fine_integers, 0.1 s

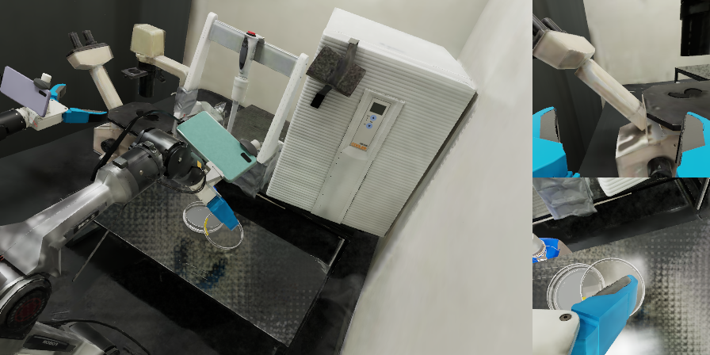R 361 -296 240, 70 -6 -71, -30 -93 -22, 118. L 542 265 207, 100 0 1, 0 -99 -10, 147. Camera -252 -537 780, 81 19 -55, 39 -88 27
36093,-29619,23958,-27761,5604,-11471,11754,54210,26534,20651,-21566,1098,-21755,14720

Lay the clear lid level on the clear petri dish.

32298,-32400,23781,-27237,8372,-11073,12530,54209,26522,20670,-21562,1101,-21761,14720
